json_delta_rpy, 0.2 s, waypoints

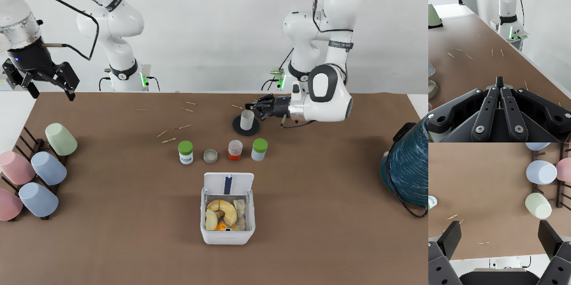R 541 -407 372, 1 0 -100, -9 -100 0, 88. L 319 127 110, -40 -82 -41, -90 44 -1, 1. Camera 1058 -30 889, -59 3 -81, 1 100 2

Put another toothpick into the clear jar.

{"left": {"position": {"x": 6.5, "y": 1.7, "z": -19.5}, "rotation": {"roll": 0.4, "pitch": 0.1, "yaw": -0.1}, "grip": 0.18}}
